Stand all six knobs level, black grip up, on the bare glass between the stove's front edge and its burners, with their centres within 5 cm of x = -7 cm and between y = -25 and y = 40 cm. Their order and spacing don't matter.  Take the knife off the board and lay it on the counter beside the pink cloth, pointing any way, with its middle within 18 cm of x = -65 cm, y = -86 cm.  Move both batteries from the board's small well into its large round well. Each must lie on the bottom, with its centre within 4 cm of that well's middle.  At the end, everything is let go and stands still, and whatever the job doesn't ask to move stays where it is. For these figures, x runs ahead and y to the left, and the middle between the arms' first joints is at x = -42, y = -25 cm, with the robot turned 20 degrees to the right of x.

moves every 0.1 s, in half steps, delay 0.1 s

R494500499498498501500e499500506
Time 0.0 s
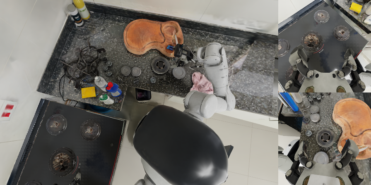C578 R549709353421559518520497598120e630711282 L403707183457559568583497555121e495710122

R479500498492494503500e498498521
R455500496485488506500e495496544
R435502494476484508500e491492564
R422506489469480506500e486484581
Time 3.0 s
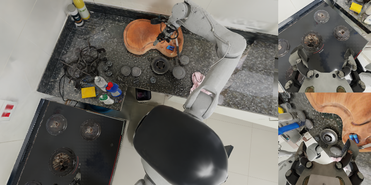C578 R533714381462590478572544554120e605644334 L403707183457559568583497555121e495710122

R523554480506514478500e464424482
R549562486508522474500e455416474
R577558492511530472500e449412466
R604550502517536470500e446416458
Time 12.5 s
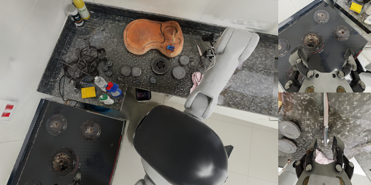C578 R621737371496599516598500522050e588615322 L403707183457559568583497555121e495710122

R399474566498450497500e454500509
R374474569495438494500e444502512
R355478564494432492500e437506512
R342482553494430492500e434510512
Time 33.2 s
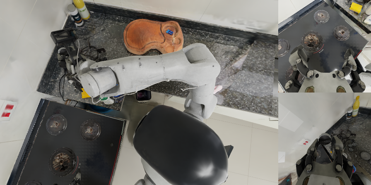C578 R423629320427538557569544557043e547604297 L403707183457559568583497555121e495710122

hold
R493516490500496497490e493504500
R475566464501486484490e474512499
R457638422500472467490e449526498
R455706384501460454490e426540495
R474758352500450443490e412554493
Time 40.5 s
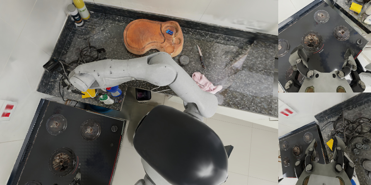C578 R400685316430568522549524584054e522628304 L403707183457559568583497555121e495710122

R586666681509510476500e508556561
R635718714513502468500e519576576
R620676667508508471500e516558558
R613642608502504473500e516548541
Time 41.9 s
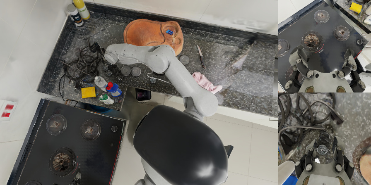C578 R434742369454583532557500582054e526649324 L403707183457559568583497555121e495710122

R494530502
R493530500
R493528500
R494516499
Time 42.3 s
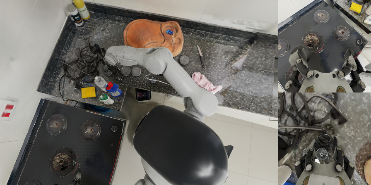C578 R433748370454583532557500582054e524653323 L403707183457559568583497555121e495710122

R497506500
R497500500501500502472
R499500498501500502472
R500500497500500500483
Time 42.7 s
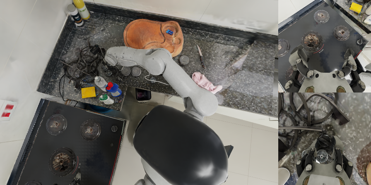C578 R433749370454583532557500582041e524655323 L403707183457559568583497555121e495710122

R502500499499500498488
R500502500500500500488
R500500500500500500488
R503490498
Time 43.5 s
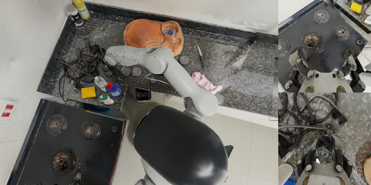C578 R434745369454583531557500582039e525651323 L403707183457559568583497555121e495710122

R509470498
R507468500
R507472500
R503484500
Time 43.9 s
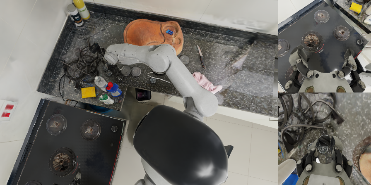C578 R435740368454583531557500582039e527646324 L403707183457559568583497555121e495710122

R502494503
R502500503
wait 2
R469466478504488505490e497488492
R392384409514456515490e485460466
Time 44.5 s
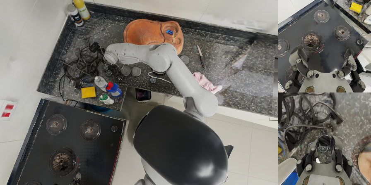C578 R435737368453583531556500583039e527644322 L403707183457559568583497555121e495710122

R321288314526420525490e474428432
R375344364517446520490e483448450
R396330335525440516490e487444440
R403300270542416513490e488430417
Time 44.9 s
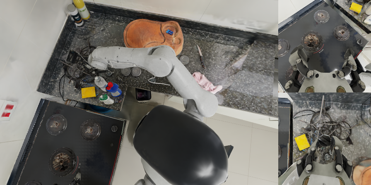C578 R409707340434573518517492598039e524634313 L403707183457559568583497555121e495710122

R427342322528442514490e492446433
R469392368526460508490e498462447
R484422392527464502490e499470456
R486444421512478503490e500482470
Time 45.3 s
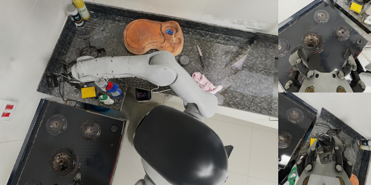C578 R398679306425566503477470593039e523625302 L403707183457559568583497555121e495710122

R497486490
hold
hold
hold
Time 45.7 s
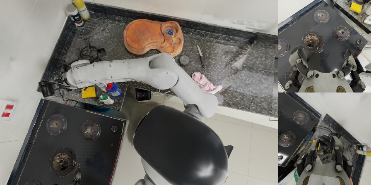C578 R397675300424565501472466590039e522623299 L403707183457559568583497555121e495710122

hold
R503528480502492496490e496504501
R518598427505474486490e486520501
R548688354504452472490e470540500
R594748289498432461490e459560498
R572660359496456475490e473540498
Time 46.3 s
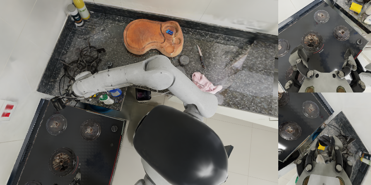C578 R403700281435574486447468579039e519628299 L403707183457559568583497555121e495710122

R605652346492452473490e473544498
R662672296489428468490e469558496
R634632342490448473490e476546495
R633590368487458480490e482540496
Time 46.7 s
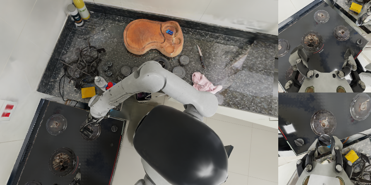C578 R428733246462584461415486551039e513638298 L403707183457559568583497555121e495710122

R649578366483450480490e482540496
R641564382484458479490e485536494
R555522454494486492490e493516498
R512502489
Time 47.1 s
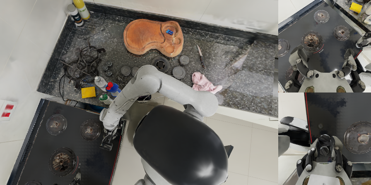C578 R452746224485583446403500526039e510645297 L403707183457559568583497555121e495710122

hold
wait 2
R502512499
R502524499
R500532500
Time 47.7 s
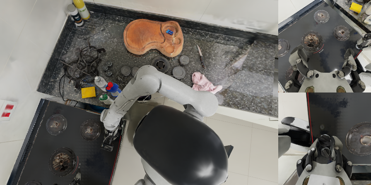C578 R453747223486583446403500526039e510646297 L403707183457559568583497555121e495710122

R500532500
R500530500e495532506
R500528500e496530508
R497516500
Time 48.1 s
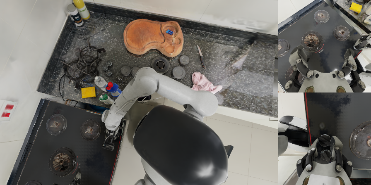C578 R453754223486583446403500525039e508651297 L403707183457559568583497555121e495710122

R497506500
hold
R498500501500500500516
R498500501500500500516
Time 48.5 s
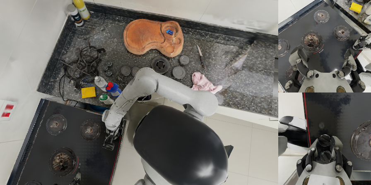C578 R453755223486583446403500526040e508652298 L403707183457559568583497555121e495710122

R500500500500500500512
hold
hold
hold
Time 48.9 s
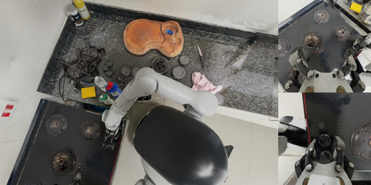C578 R453755223486583446403500526054e508652298 L403707183457559568583497555121e495710122

hold
R500488500
R500476500
R500468500
R498468501
R498470501
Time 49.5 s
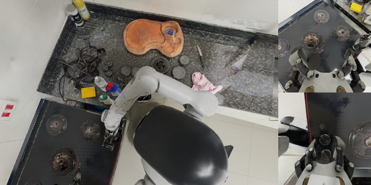C578 R453750223486583446403500526054e509649298 L403707183457559568583497555121e495710122

R500470503
R501468502
R500474500e508496517
R500486500e505504514
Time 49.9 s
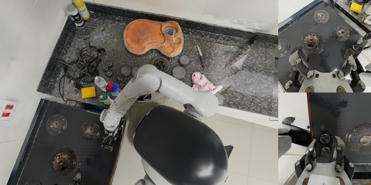C578 R453745223486583446403500526054e510646299 L403707183457559568583497555121e495710122

R500496500
hold
hold
R478494524505506504500e503492500
R419472588514522509500e510470500
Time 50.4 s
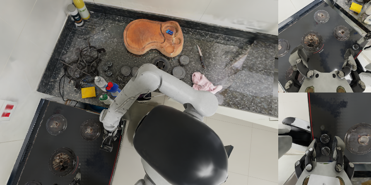C578 R452744223485583446403500526054e511645300 L403707183457559568583497555121e495710122

R345428674526542521500e520444497
R303364743534558532500e530424493
R376396661521538522500e521448494
R386354671520538527500e527446492
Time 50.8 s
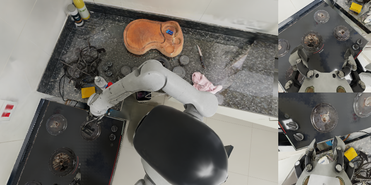C578 R424728257461586468416481551054e515636299 L403707183457559568583497555121e495710122

R379282718522550536500e536432485
R410322663517536532500e530448490
R446322631514530529500e529456488
R460308627512532529500e529456486
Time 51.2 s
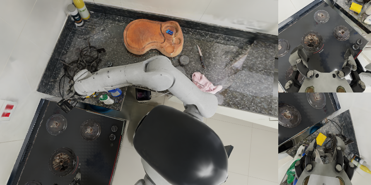C578 R405694290439579491438460568054e520625298 L403707183457559568583497555121e495710122

R466318611512526529500e527462490
R492424543504510512500e512484496
R500486507
hold
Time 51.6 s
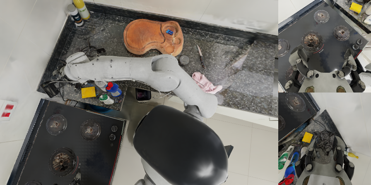C578 R401669306429570504454449573054e524620296 L403707183457559568583497555121e495710122

hold
hold
R510528533496506495500e498510514
R537604610481516482500e494536549
R586706691465530466500e492574589
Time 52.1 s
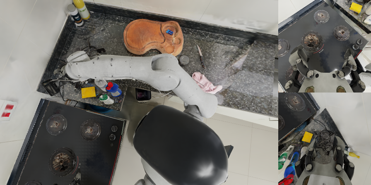C578 R402673311431572503454453576054e524622298 L403707183457559568583497555121e495710122

R566652641478524477500e495556564
R600682643474526472500e500570567
R652734659461534464500e508596584
R627682632478528471500e510574563
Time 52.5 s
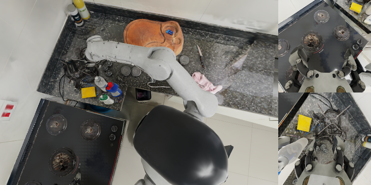C578 R421710342447584496464481591054e523634312 L403707183457559568583497555121e495710122

R612640583483520478500e512558543
R593606558484516485500e511550534
R572578546494512485500e510534523
R511516504
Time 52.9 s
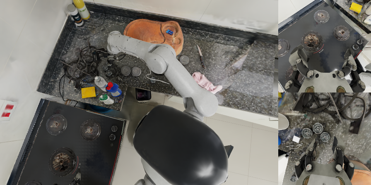C578 R443739360460591493476497597054e526646322 L403707183457559568583497555121e495710122

R493498498
R499500498
hold
hold
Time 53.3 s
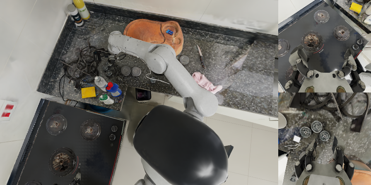C578 R444739360461592493477498597054e526648323 L403707183457559568583497555121e495710122

R496510498
R495522496
R496530498
R494532499
R493530500
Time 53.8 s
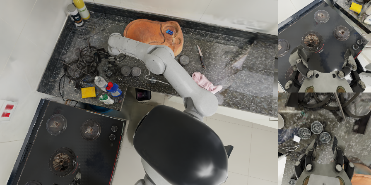C578 R443744360461592492476498597054e525651323 L403707183457559568583497555121e495710122

R494530499
R496528501
R497516500
R498504501
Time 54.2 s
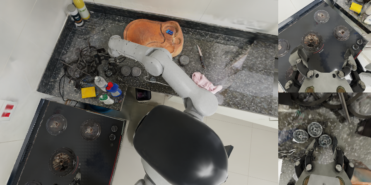C578 R442749360461592492476498597054e523655323 L403707183457559568583497555121e495710122

R498498501501500502472
R498500501501500502472
R501500502500500500483
R501500502500500500484
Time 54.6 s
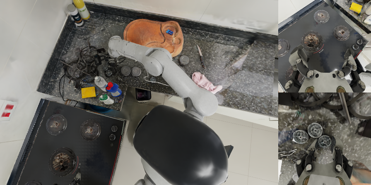C578 R442749359460591492476498597043e523655323 L403707183457559568583497555121e495710122

R501500502500500500484
hold
R501488502
R504478502
R505470504
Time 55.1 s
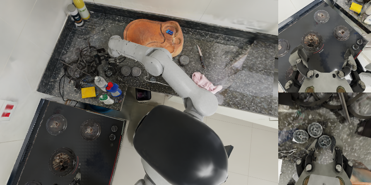C578 R442748360460592492476498597043e524654323 L403707183457559568583497555121e495710122

R507470502
R506468501e517478510
R506468501e518478511
R503468498
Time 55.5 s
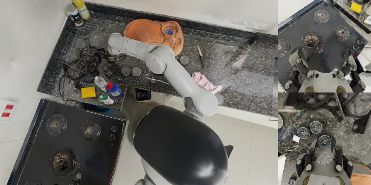C578 R443742360461592493476498597043e526650324 L403707183457559568583497555121e495710122

R504474499
R503486500
R501496502
hold
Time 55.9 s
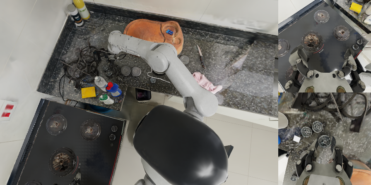C578 R444738360460591493476498597043e528647324 L403707183457559568583497555121e495710122

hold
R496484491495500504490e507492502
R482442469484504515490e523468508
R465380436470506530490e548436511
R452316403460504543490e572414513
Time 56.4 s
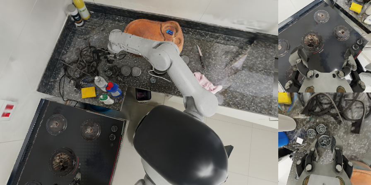C578 R442731355454588486478505597042e532642325 L403707183457559568583497555121e495710122

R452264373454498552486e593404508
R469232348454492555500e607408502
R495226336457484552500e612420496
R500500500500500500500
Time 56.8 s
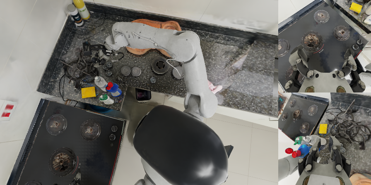C578 R434683328429557460470528591026e547626327 L403707183457559568583497555121e495710122

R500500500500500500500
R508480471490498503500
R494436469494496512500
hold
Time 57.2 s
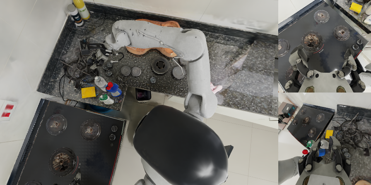C578 R434676324427552456467529590026e552623327 L403707183457559568583497555121e495710122

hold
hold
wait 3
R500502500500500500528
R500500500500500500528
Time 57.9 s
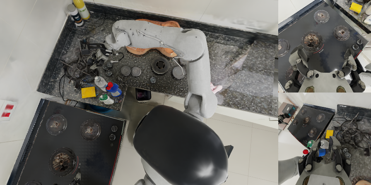C578 R434676324427552456468530590031e552623327 L403707183457559568583497555121e495710122

R500500500500500500517
hold
hold
hold
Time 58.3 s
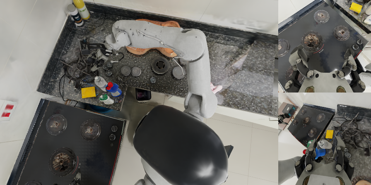C578 R434676324427552456468530590053e551624327 L403707183457559568583497555121e495710122

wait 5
R498542527506504495500e487510502
R500644587520512483500e452534503
R521752644536516468500e417566502
R524682595525510476500e441550502
R542680586528502474500e442558499
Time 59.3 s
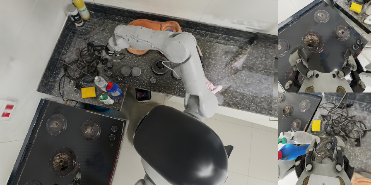C578 R436706342431567471478519596053e542631327 L403707183457559568583497555121e495710122

R552690599538494474500e431574492
R562674573530494473500e445568494
R528572527513496488500e476530495
R501512504
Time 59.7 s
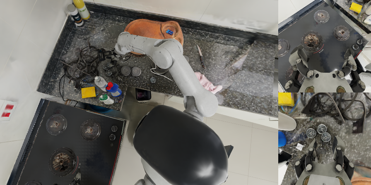C578 R445738358443581484477503597053e532642326 L403707183457559568583497555121e495710122

R496496501
hold
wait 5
R496510498
R492522499
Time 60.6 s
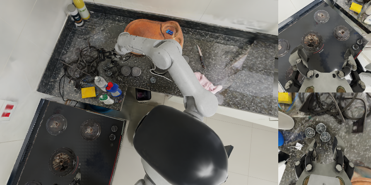C578 R445739358444581485477502597053e531643326 L403707183457559568583497555121e495710122

R492532496
R492532496
R492530496
R490530497
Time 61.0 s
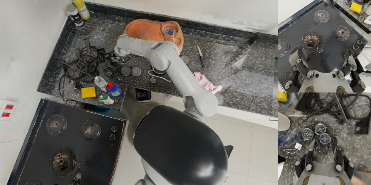C578 R444744358444581485477502597053e529647326 L403707183457559568583497555121e495710122

R490528497
R495518496
R499508498
Re508504507
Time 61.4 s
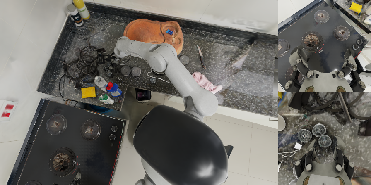C578 R442749357444582485477502597053e528651326 L403707183457559568583497555121e495710122

R499500498500500500472e508504507
R500500500498502501472
R501502502500502500483
R501502502500500500484
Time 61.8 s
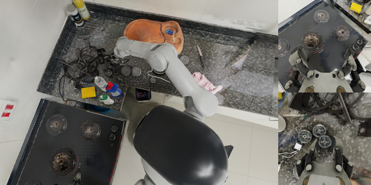C578 R442749357444581485477502597043e529652327 L403707183457559568583497555121e495710122

R502500499500500500484
R504490499
R506478501
R506468505
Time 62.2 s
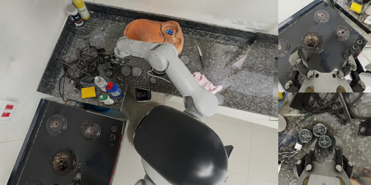C578 R443748357444581485477502597043e529650327 L403707183457559568583497555121e495710122

R508468504
R508470504
R508470504
R508470504
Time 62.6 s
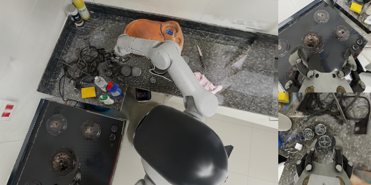C578 R444742358444581485477502597043e531646327 L403707183457559568583497555121e495710122

R507472502
R504484502
R503494500e510500507
Re508502507
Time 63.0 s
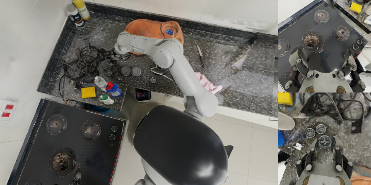C578 R445738358444581486477501597043e533642327 L403707183457559568583497555121e495710122

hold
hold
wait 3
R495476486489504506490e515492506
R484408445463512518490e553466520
